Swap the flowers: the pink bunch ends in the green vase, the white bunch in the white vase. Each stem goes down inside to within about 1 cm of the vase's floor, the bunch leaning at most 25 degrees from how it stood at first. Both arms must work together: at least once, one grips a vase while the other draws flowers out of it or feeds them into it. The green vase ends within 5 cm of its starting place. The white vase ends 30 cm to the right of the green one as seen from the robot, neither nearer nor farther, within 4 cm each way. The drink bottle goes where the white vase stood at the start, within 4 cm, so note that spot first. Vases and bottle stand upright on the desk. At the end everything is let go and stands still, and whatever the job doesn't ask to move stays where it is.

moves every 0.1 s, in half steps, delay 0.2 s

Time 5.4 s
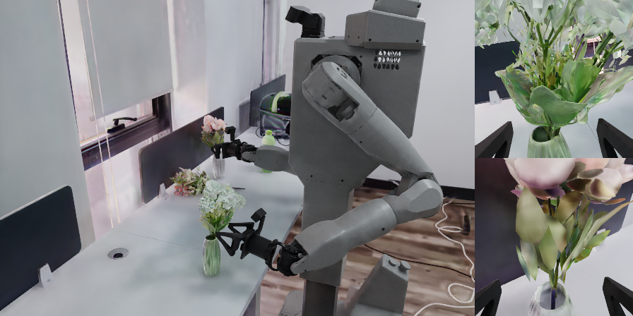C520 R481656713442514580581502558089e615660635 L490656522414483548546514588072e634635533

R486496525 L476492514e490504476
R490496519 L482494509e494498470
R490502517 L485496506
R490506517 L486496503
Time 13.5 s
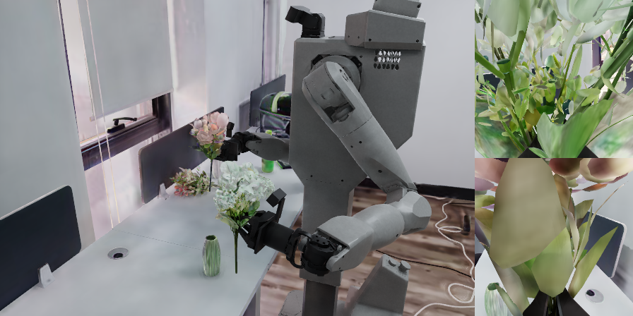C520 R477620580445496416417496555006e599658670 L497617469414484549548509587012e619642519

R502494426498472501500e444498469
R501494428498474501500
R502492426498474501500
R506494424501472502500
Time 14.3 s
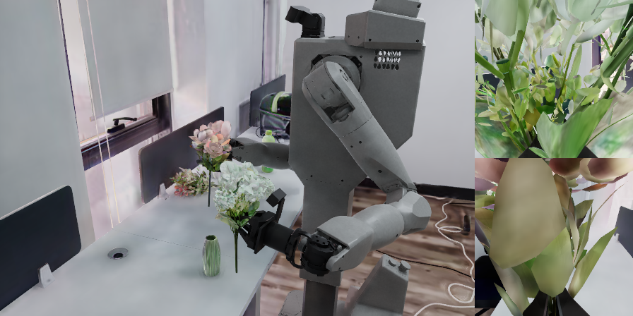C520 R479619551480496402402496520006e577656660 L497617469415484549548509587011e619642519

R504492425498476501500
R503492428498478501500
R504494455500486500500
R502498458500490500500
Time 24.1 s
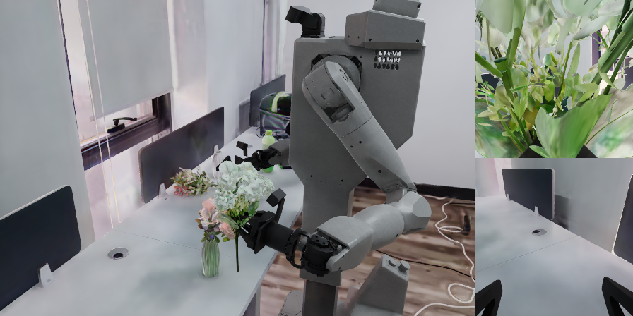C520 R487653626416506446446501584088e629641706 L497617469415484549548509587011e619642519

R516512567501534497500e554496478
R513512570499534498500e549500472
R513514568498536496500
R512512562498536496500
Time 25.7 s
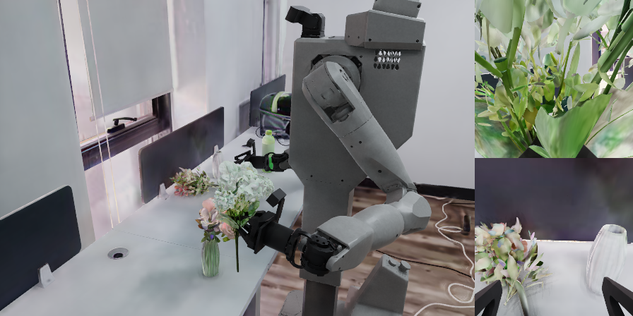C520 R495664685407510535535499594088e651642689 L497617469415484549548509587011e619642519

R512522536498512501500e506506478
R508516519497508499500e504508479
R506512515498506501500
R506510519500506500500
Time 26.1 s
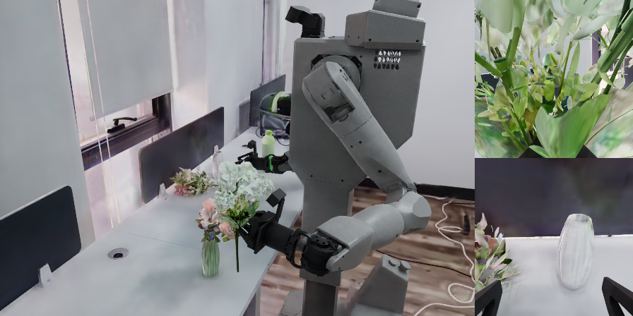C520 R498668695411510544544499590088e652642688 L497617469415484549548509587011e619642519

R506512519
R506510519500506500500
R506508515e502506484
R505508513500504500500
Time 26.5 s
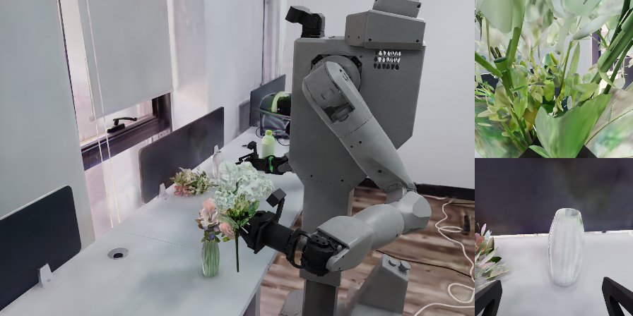C520 R498670698412511546546499589088e652643686 L497617469415484549548509587011e619642519

R505510511500504500500
R505508511500504500500
R502506506
R502502504
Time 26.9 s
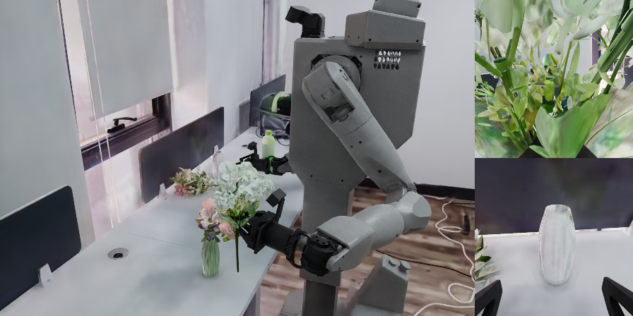C520 R499672701413511548549499587088e652643685 L497617469415484549548509587011e619642519

hold
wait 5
R476504516502500504500
R451510533502500506500
R433510542505500507500
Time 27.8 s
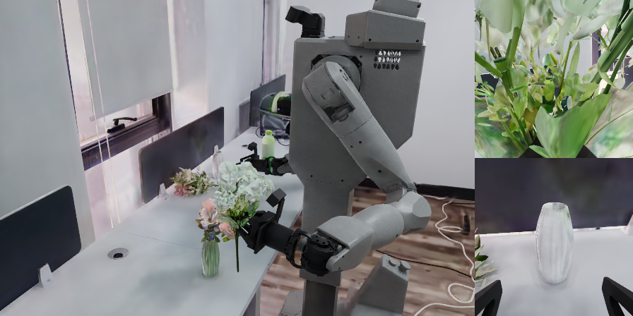C520 R499673702414511549550499587088e651644684 L497617469415484549548509587011e619642519

R430500541503500507500
R455498522
R464500517e467516494
R466504516501500502500
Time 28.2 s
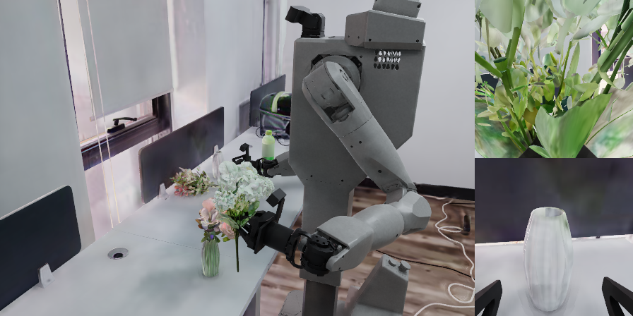C520 R489675710414506550550499586088e642648685 L497617469415484549548509587011e619642519

R464508517
R470500512
R476496510
R479498506
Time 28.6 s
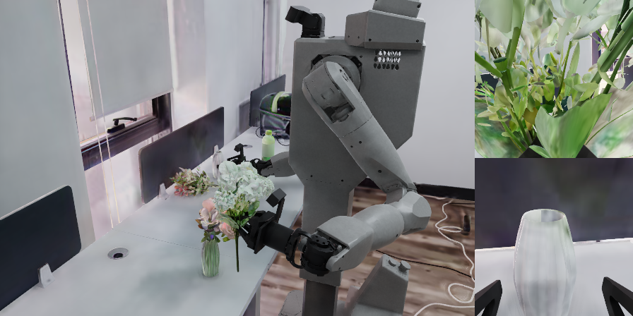C520 R483676714414506551551499586088e636650684 L497617469415484549548509587011e619642519

R481502508
R481500508
R481498506
R483500505
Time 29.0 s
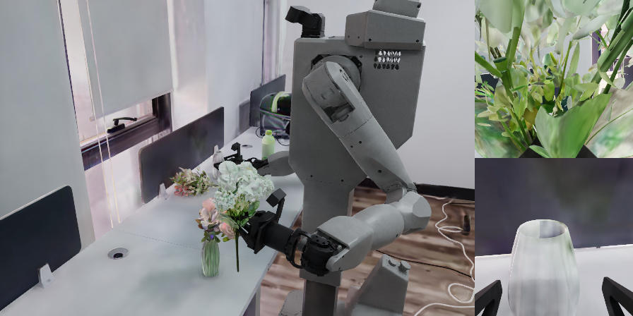C520 R480676716414505551551499586088e633651685 L497617469415484549548509587011e619642519

R484500502
R487502501
R492500497498498501460
R496502495498498501460
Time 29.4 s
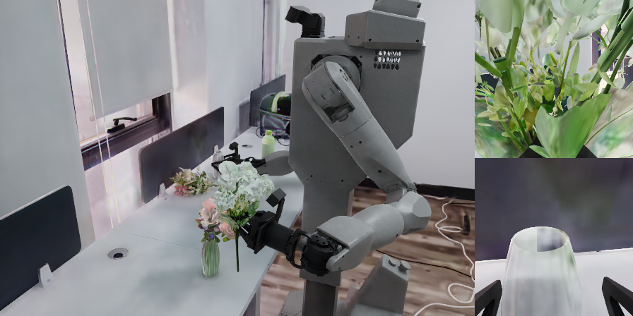C520 R477675718414504551551499586088e631651685 L497617469415484549548509587011e619642519

R496502495499498498460
R498502496499500498460
R498502496500500500460
R498502496500500500460
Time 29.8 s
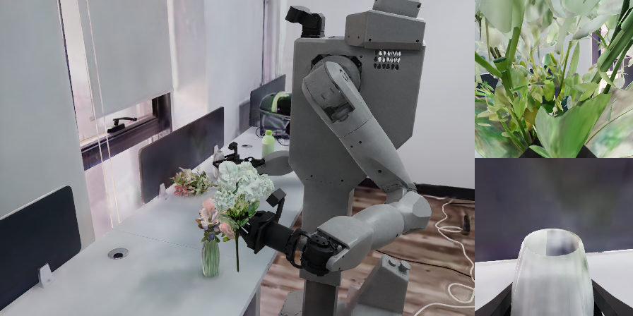C520 R476675717414504550550499586057e630652685 L497617469415484549548509587011e619642519

hold
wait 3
R507472495
R515444490500498500490
R518420486
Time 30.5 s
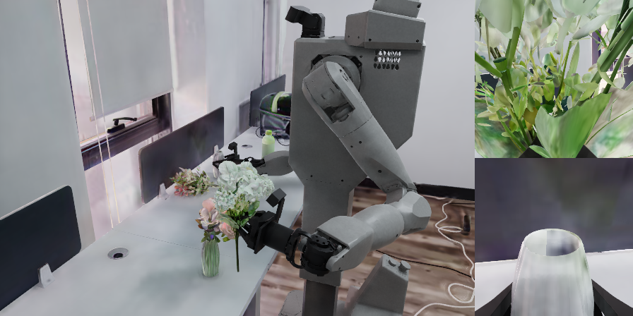C520 R476675717414505551551499586057e630651685 L497617469415484549548509587011e619642519

R514438497
R521454489501494502490
R530458468501486502490
R541466451503480501490
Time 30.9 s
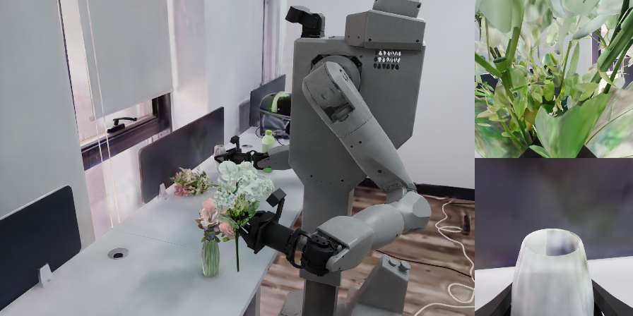C520 R479666712413507549549500587057e635649687 L497617469415484549548509587011e619642519

R544484443503476501490
R542490444503476501490e555472512 L516494524498508501500
R541488442501476502490e552472511 L532488547496518502500
R542488438501476502490 L543486558494520502500
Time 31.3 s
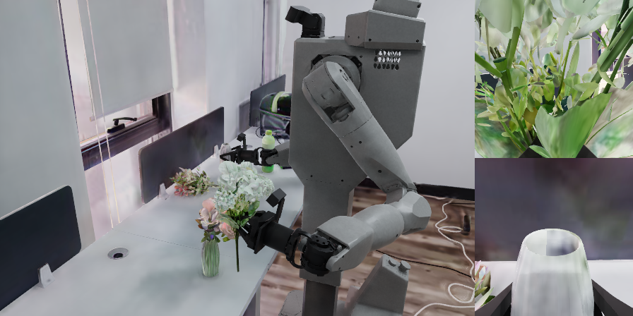C520 R486662703407506536536500593057e644645690 L498617470415484550549509586011e620642519

R541484442502478504490 L543488554494518500500
R538484446503478503490 L540488557496520500500
R537486442503476501490 L539488560496522502500
R535486436501474502490 L536488561496520502500
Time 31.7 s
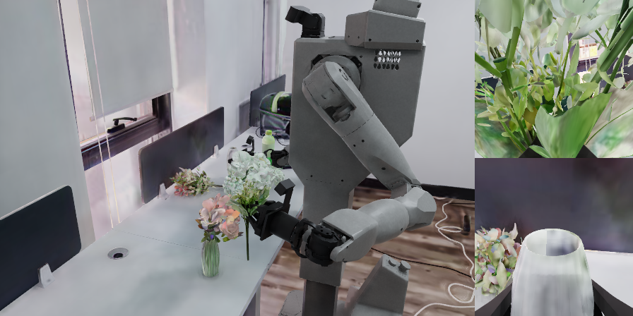C520 R494662690402507521521500598057e653639693 L505614481423485562561513578011e624640521

R534486435502474504490 L534490562496520502500
R530488436502476504490 L533490564496520502500
R528490435503474501490 L528490564496520502500
R522490433501474502490 L524490566498520501500e530476501
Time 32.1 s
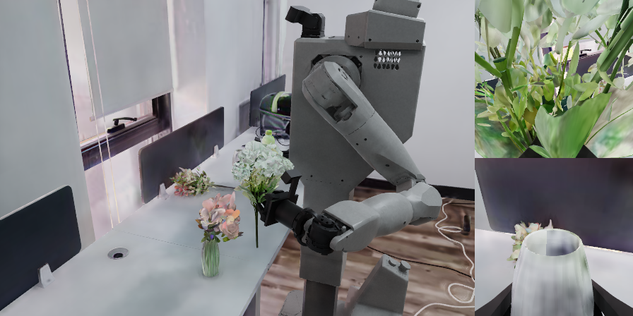C520 R500661677400506503503500600057e658633697 L512612494434486574572516568011e629637524

R519486434502474504490e507490506 L523490566498520501500e531472496
R514486434502476504490e503498501 L521492567497520499500
R513490430502476504490 L518492566498520501500
R510494429501476502490 L514496568500520500500
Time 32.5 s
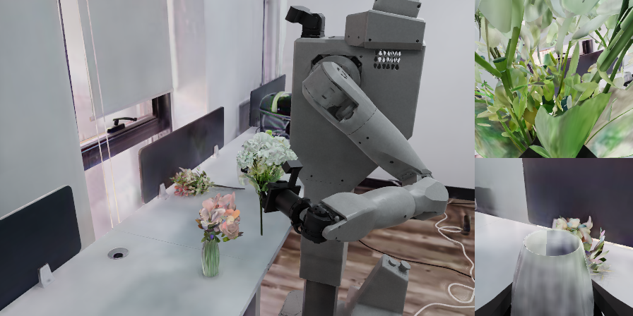C520 R505662663401507484484500599057e660631699 L517610508445487583581517556011e633634525

R505492431500474504490 L513496570500518500500e520480492
R498490436502476504490 L513496568499518498500e523474487
R492490438502476506490 L514496568497520499500
R492492437502476504490 L510496567498518501500
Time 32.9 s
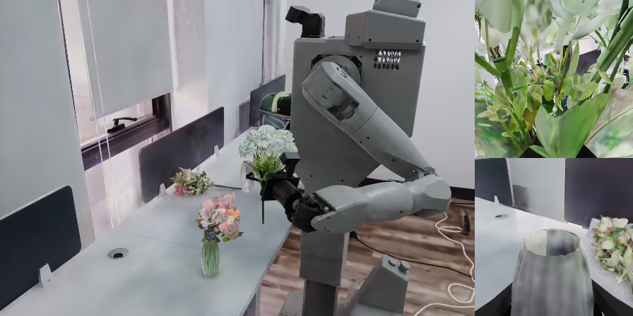C520 R508664646406508467467502594057e659632699 L519609522457486589588517544011e636632526

R491492435502476504490 L507494571500518500500e508488482
R492494432500476504490e474526483 L504496569500518500500e507484475
R492494432500478504490e473528481 L503500566497516499500
R492496432499478503490 L497502566497514499500
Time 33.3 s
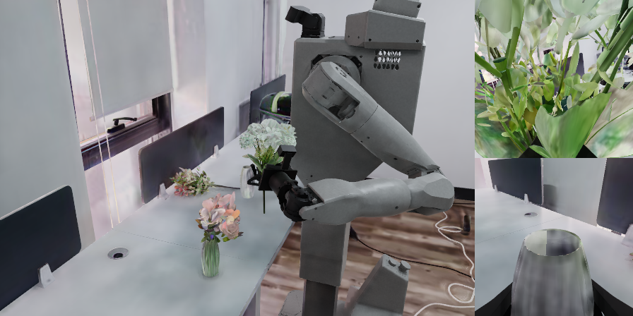C520 R508664633414508450450500587057e653635699 L521609537469486594593517533011e638630525

R494494431499476503490 L494500569500512500500
R489492435502478504490 L489502569501510502500e491502482
R487494436502478504490 L487502568499508503500e490502476
R488492434500476504490 L488506565496508502500
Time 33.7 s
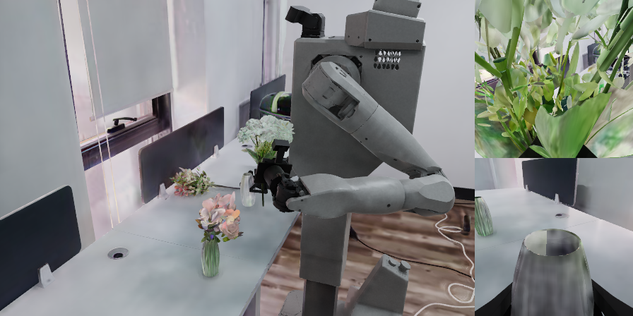C520 R509666617424508436436501577057e647640696 L521609550478486597596517524011e637630523

R490492433500476504490 L485506564498506501500
R490494433500478504490 L478506563
R490496433499478503490e457530468 L475506566501504502500e471524497
R487512441499482503490e460528465 L474508564e470522495
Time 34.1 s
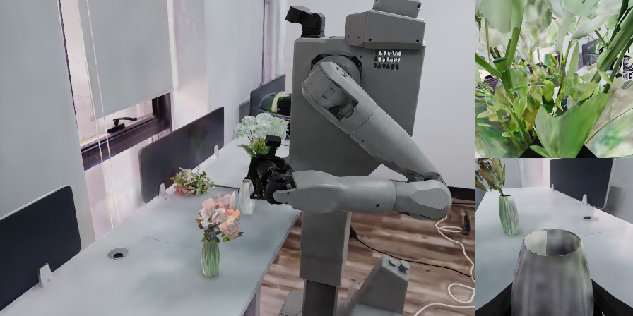C520 R508667603436507424424501564057e639645693 L518611564482488598597517520011e634632521

R485526448497486503490 L478508563
R486538465499492503490 L475508562500504500500
R484546483 L476506564
R489524494 L483502537
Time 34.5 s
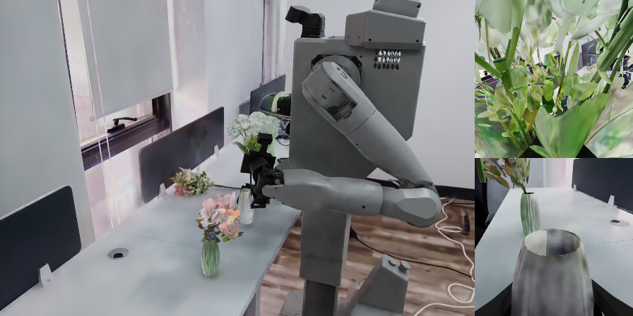C520 R507672591446507416416501554057e632650687 L513613578484488598597518518011e629637522

R492508501 L486506529e481510490
R497506503 L486512534e481508486
R500506504 L491516541
R500506504 L491508521
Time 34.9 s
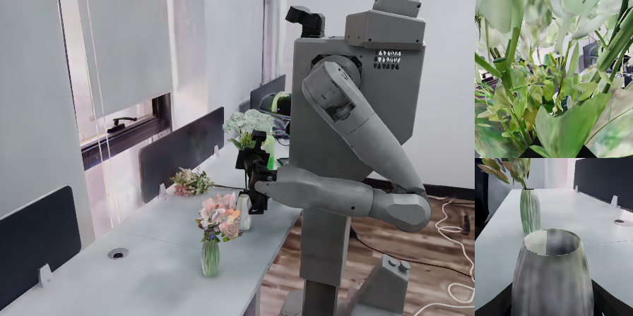C520 R506675589446505416416500554057e630652684 L509614587484487598597517518011e624641524

R500504504 L493506516
R500504504 L496512517e490502487
R499504503 L496512517e489502483
R501504502 L496512512
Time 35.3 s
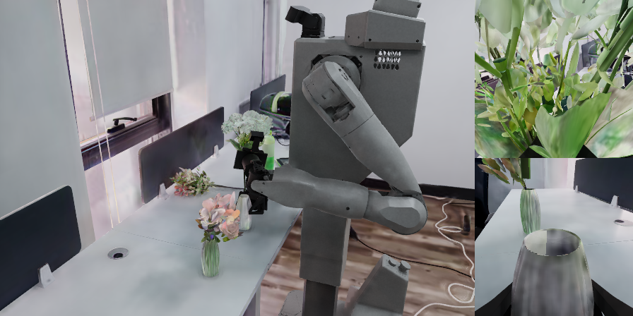C520 R506675589446505416416500554057e630652684 L508616592485487598597517517011e622642524

R499504503 L496510510
R499504503 L496510512
R501504502 L496508512
R501504502 L496508510e489504489
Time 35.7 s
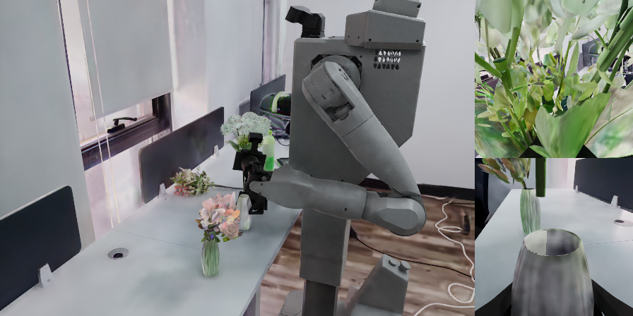C520 R506675589446505416416500554057e629652684 L508618595485487598597517517011e621642523

L496504506e490502487
L501504502
hold
hold
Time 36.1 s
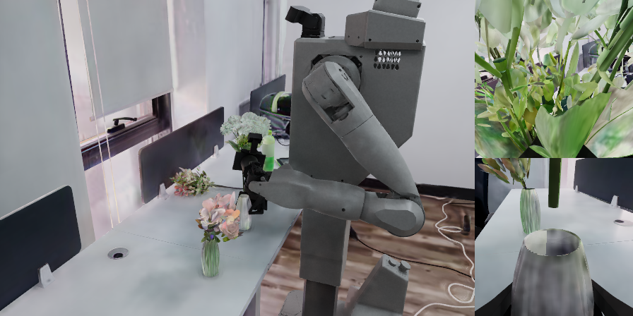C520 R505675589446505416416500554057e629652684 L507619597485487598597517517011e621642522

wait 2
L500516500
L500530500
L498544501
L501550502e501498491
L502560499e500496489
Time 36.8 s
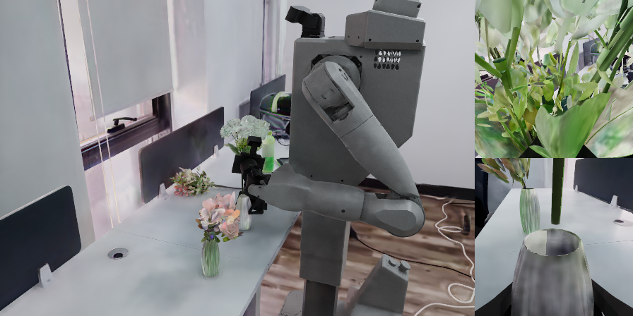C520 R505675589446505416416500554057e629652684 L507622597485487598597518517011e621642522

L503568497
L501572497
L502570499
L502564499
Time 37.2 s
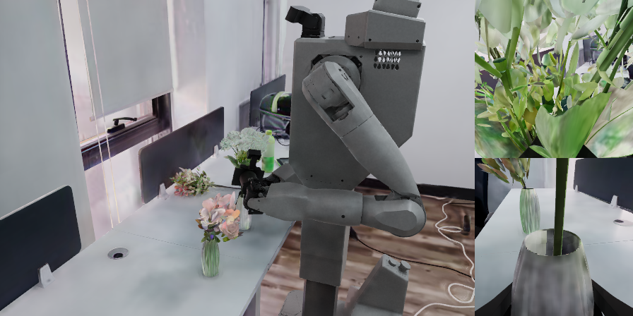C520 R505675589446505416416500554057e629652684 L506634596485487598597518518011e621642521

L502554499
L501542502e493502492
L501522502e492502490
L500518500
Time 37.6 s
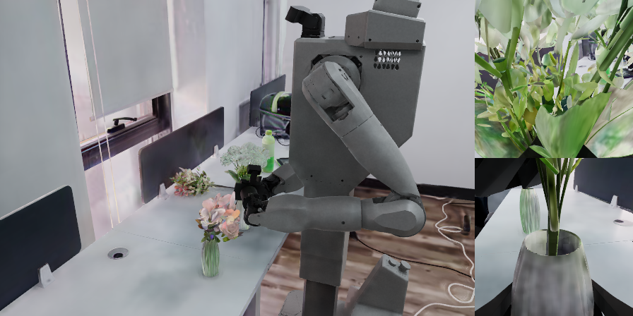C520 R505675589446505416416500554057e629652684 L507647596485488598597517517011e621642521

L497518499
L498522501
L498516501
L498514501
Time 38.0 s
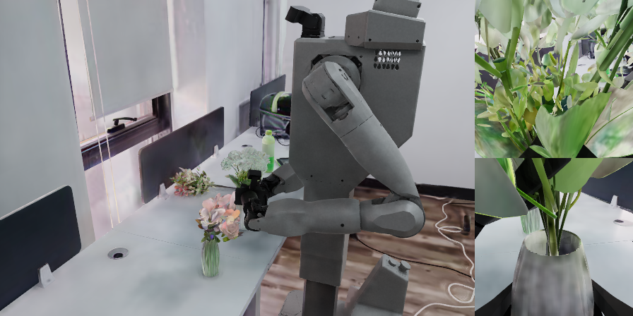C520 R505675589446505416416500554057e629652684 L507651596485487598597517517011e621642521

L500514500
L500514500
L501514502
L499508503
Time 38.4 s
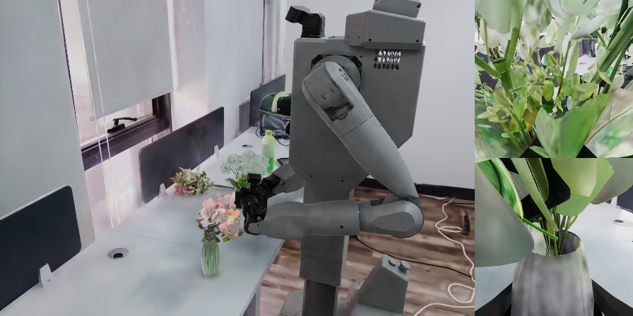C520 R505675589446505416416500554057e629652684 L507654596485487598597517517011e620642521

hold
hold
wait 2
L500502500500502500540
L502502499500502500540
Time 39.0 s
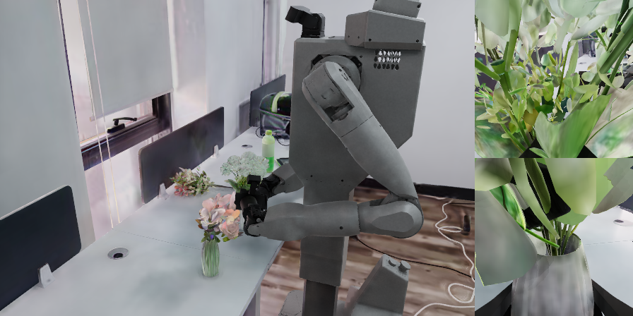C520 R505675589446505416416500554057e629652684 L507655596485487598597518517011e620643521

L500498500500502500529
L500496500500500500510
hold
hold
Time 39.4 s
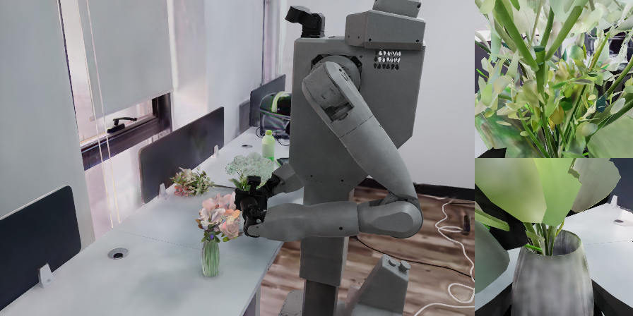C520 R505675589446505416416500554057e629652684 L507656596485487598597517517052e620643521

hold
hold
R500500500500498500534
R500500500500498500534
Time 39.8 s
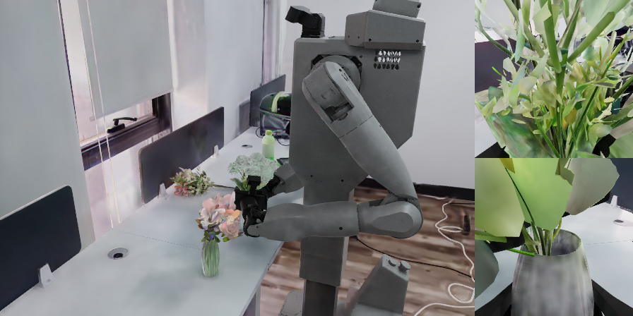C520 R505675589446505416416500554057e629652685 L507655596485487598597518517053e619643521

R500498500498500501530
R500478494495498504509
R501476491495498504500
R500484494
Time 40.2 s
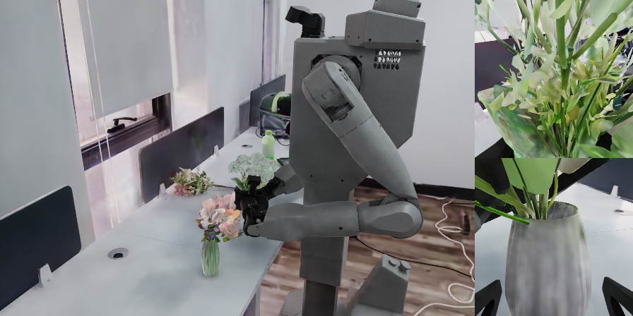C520 R506679590446509416416501554089e629652685 L507655596486487598597518517053e619643521

R500494496
R501496497
R499496498
hold
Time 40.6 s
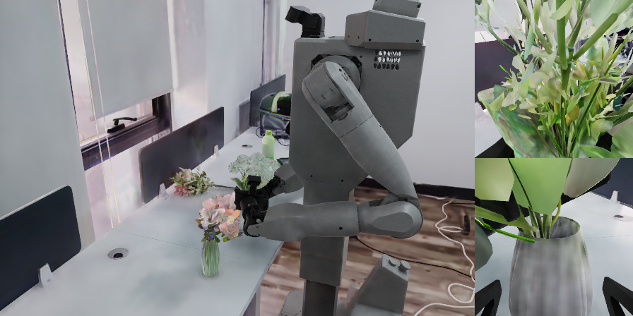C520 R506677590447507416416500554089e630651686 L507655596486487598597518517053e620642521

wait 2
R516496524 L508500473500498496500
R531494550 L515502446499496492500
R544498566 L522504431498494490500
R545510574 L526508431497494488500
R545508568 L525504434500494489500
R545500564 L523504435500494489500e536470494
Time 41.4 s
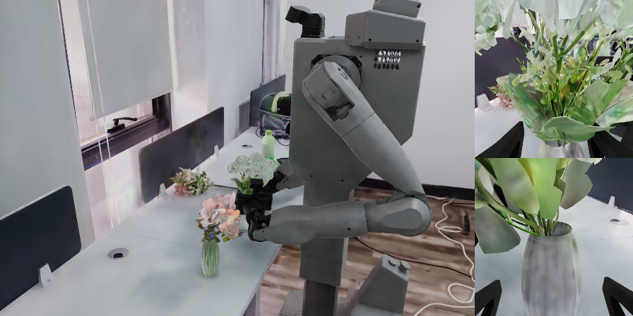C520 R511674598447505416415500553089e634647691 L509655586481488597597513520053e624639517

R544498566502504499500 L522502433498494490500e535472501
R543500569504508498500e554454537 L521500435500492489500
R541500570503518497500e563452528 L524502436502492488500
R538498567502524495500 L526504436499494487500
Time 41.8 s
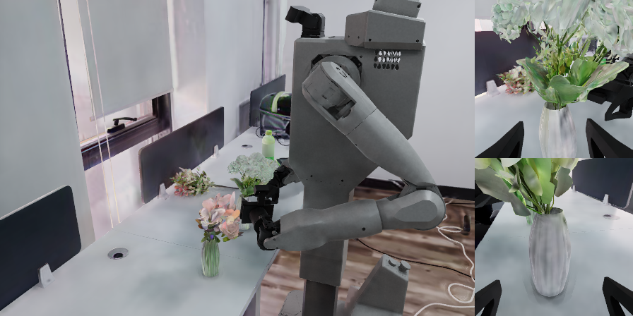C520 R518673610445505416416499555089e643640700 L513655572476490597597507525053e630633514

R541498563502526495500 L516504459499496492500e519492525
R540496566502530495500 L507504486e510510541
R534496568502532495500 L495500504
R537496565501532493500 L499500507
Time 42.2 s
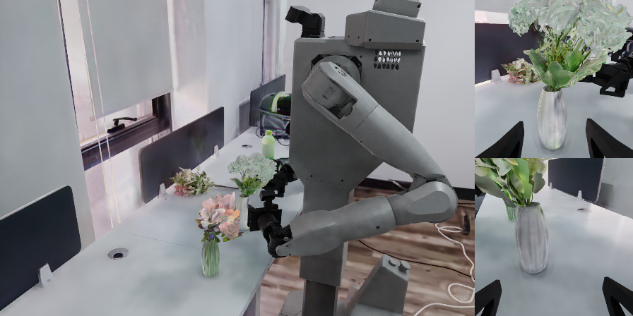C520 R523671624431507428428500569089e654630705 L517655561473492596596500527053e635628513

R537494565501532493500
R537494565502532495500 Le497508514
R536496563502530495500e552448501 Le498508516
R536496563502532495500e548450500
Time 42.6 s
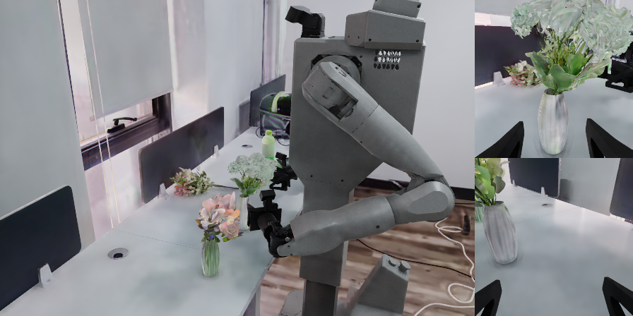C520 R528669639415509448447501585089e665620708 L517655563472491596596500528053e636629518

R536494563502534495500
R537496560502532495500
R536498563500532496500
R534498564500534496500e515454522
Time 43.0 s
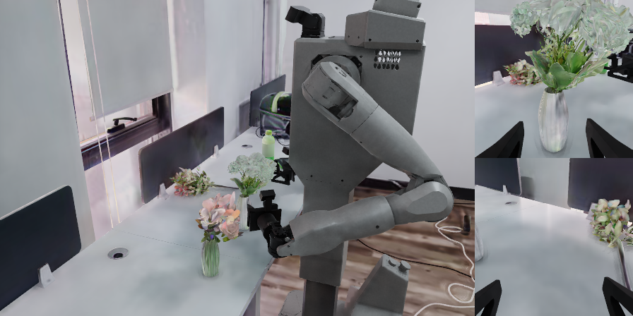C520 R533667653405512470470500595089e674611708 L517655562472491596596500528053e635630519

R534500564500534496500e505458528
R530498563503532497500
R528498569502534499500
R532502563499536498500e503478512
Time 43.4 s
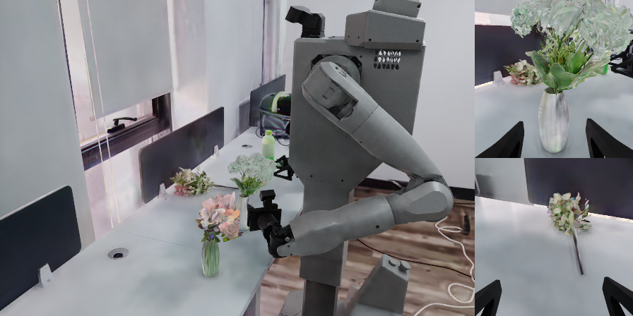C520 R539666667401513495495500600089e677603710 L516655562472491596596500528053e635630519

R534506562499538498500e498482516
R527504562501534497500
R522500571503536501500
R526504569500538500500
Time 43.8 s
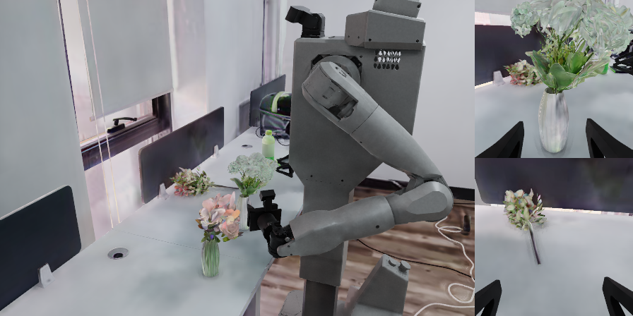C520 R545666681404514522522500597089e680600710 L516655562472491596596500528053e635630519

R531508565499540498500
R533508566499540498500
R518506540500524500500e530520436
R516506534499520498500e535524421
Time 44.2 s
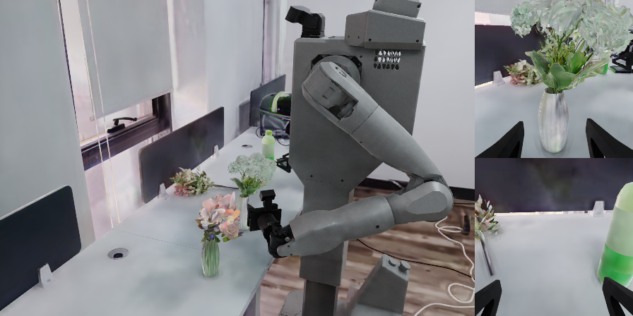C520 R550665695413513548548500588089e683602704 L517655562472491596596500528053e635630519

R525510540499526498500
R527510539499526498500
R512506523499512498500e521524425
R508502525502512499500e524528410
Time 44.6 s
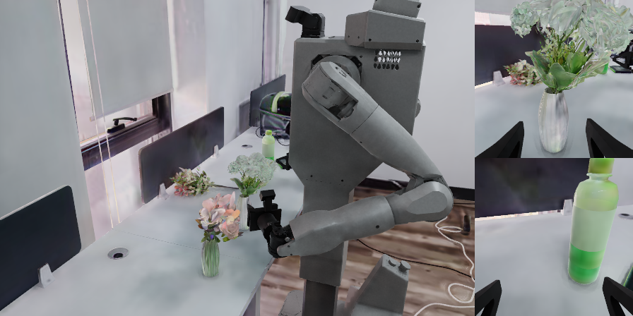C520 R554666703422513562562500578089e688607691 L517655562472491596596500528053e635630519

R514504524500516500500e520532401
R519512516497516497500
R515510516499512498500
R508502519502508499500e503520434
